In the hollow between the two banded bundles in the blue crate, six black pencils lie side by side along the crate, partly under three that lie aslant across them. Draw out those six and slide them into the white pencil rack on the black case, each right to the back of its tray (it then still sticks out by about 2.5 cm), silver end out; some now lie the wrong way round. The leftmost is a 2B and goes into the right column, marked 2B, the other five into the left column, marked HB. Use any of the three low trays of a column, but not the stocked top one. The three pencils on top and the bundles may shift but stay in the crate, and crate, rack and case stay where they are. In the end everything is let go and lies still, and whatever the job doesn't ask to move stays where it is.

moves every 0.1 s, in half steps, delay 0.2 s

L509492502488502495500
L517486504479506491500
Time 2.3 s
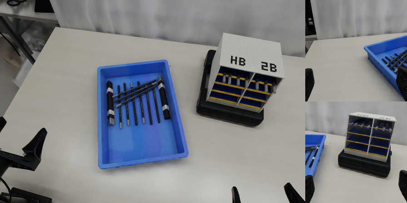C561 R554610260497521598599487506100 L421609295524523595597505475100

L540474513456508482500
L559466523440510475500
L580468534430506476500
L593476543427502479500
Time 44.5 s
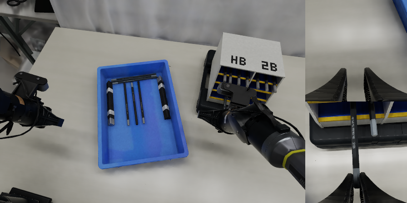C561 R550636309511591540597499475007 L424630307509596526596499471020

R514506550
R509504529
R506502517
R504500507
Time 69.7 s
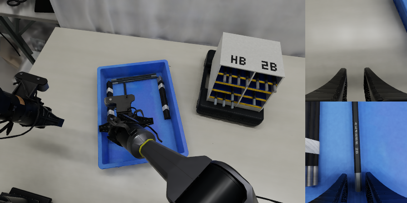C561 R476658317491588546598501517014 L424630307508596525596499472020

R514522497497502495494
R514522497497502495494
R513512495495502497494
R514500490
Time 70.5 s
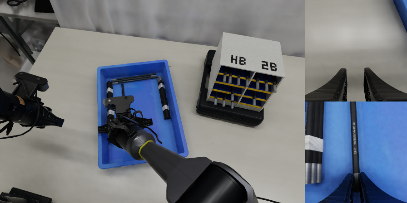C561 R477658315491589546598500518007 L424630307508596525596499472020

R527386452501506504494
R552392450499510504494
R593418442497518503494
R621436438494526501494
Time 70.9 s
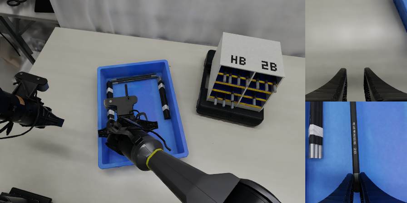C561 R480647309494589545599499516007 L424630307508596525596499472020

R637446438494530501494
R644448440494534501494
R642446441495534503494
R642448441495532503494
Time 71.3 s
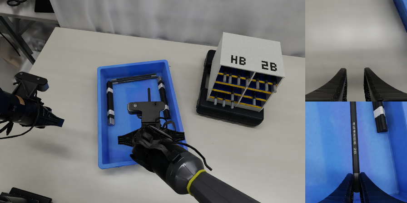C561 R500635297500591542600498505007 L424630307508596525596499472020

R640448439495532503494
R639450437493530504494
R619458455495526503494
R598468472494520501494
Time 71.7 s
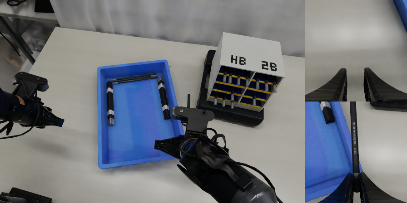C561 R524627287506592539599499486007 L424630307508596525596499472020

R561480506496510501494
R536488530
R520492549
R514494556
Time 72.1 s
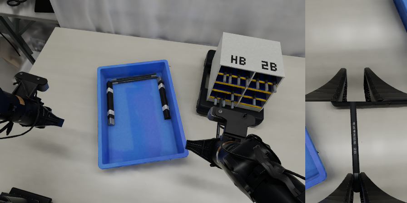C561 R539624284511593536597498476007 L424630307508596525596499472020

R510496549
R506494542
R502492526
R499490515505500505494
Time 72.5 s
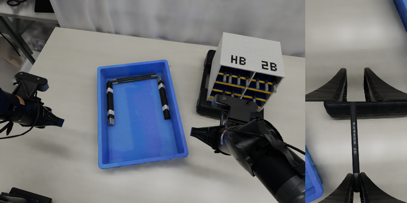C561 R542624292511593534597497476007 L424630307508596525596499472020

R498490509505502505494
R498490507
R497492505
R499492504
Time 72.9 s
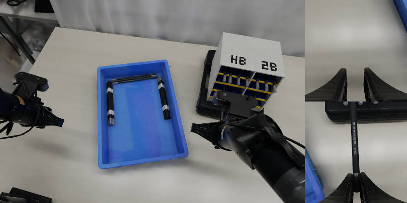C561 R543624294510593535597498476007 L424630307508596525596499472020

R499492504
R499492502
R499492502
R499494502
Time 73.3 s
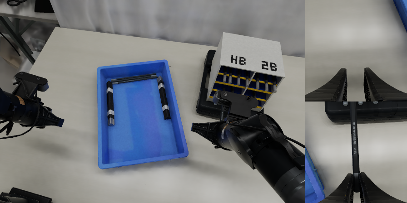C561 R543624294510593535597499475007 L424630307508596525596499472020

R499494502
R499496502
hold
hold
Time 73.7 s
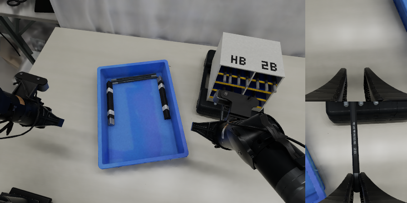C561 R543624294509593536597500475007 L424630307508596525596499472020

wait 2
R504502516
R508504533
R518512566
R526524588
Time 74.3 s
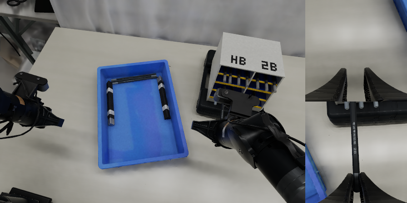C561 R543623295509593537597500475007 L424630307508596525596499472020

R529528602
R529530604
R526528597
R525528587
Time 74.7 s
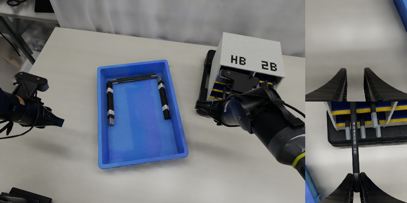C561 R547624311509592538597501474007 L424630307508596525596499472020

R520526565
R517526545493498498494
R510524524493498498494
R507522513493498498494
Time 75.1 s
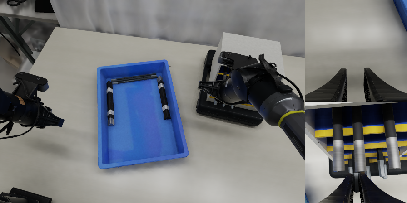C561 R550627326509592539597502475007 L424630307508596525596499472020

R505518503493498498494
R504516501
R504514501496500499514
R504514501498500499510
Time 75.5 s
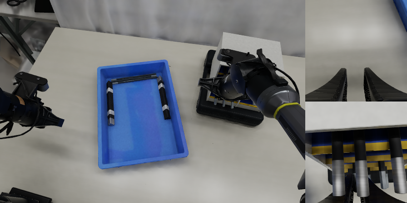C561 R551628328509592537597501475007 L424630307508596525596499472020

R504514501498500499506
R504514499
R501512498
R501508498
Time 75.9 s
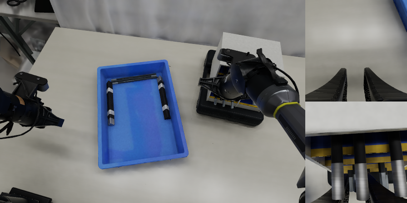C561 R551629328509592537597500475017 L424630307508596525596499472020

R499502488
R494500477
R489498453
R483488438
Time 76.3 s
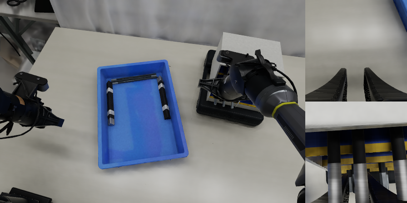C561 R551630327509593536597500475017 L424630307508596525596499472020

R489476431508498498523
R497468429512498497523
R514458431519498495512
R527450432525500494500
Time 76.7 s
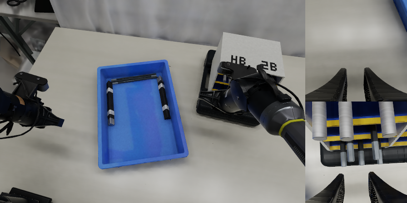C561 R551630317510593536597499475033 L424630307508596525596499472020

R526456444523500494500
R523464457519500495500
R513478478512500497500
R508486490508500498500
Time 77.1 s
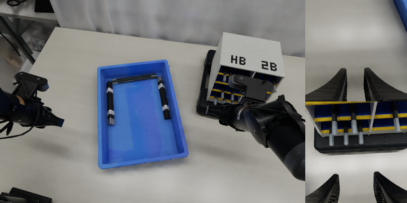C561 R554623306512588546597499476039 L424630307508596525596499472020

R503490497
R501492498
R501492498
R501492498
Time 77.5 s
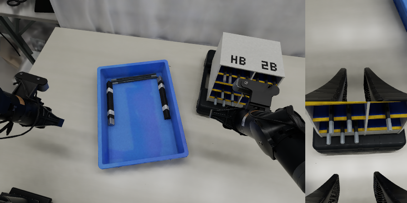C561 R555622305513586549597499476039 L424630307508596525596499472020

R501494498
hold
hold
hold
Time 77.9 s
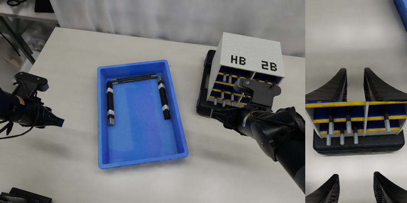C561 R555621305513586550597499476039 L424630307508596525596499472020

hold
hold
hold
hold
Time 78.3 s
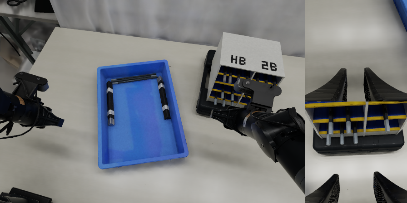C561 R555621304513586550597499476039 L424630307508596525596499472020

hold
hold
hold
hold
